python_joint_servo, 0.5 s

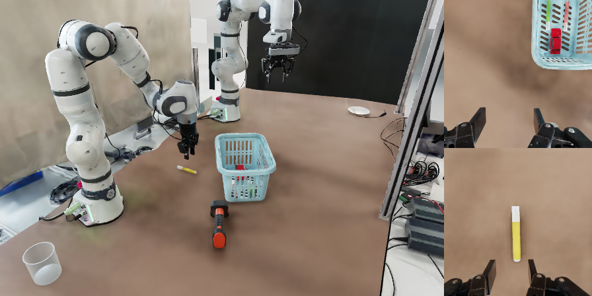R joints 41 -3 30 -151 2 148 -111, 139 -125 102, 0 0 -100, -1 100 0, 45. L joints -20 0 -21 -98 1 97 15, 427 169 422, 0 0 -100, -82 -57 0, 63. Camera 882 -1126 857, -43 75 -50, 87 49 0
right.servo_j([0.722, -0.056, 0.515, -2.639, 0.041, 2.588, -1.941])
right.gripper.move(0.045)
left.servo_j([-0.355, -0.006, -0.368, -1.702, 0.010, 1.688, 0.270])
left.gripper.move(0.063)

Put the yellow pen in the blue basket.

right.servo_j([0.718, 0.082, 0.536, -2.654, -0.118, 2.721, -1.775])
left.gripper.move(0.062)
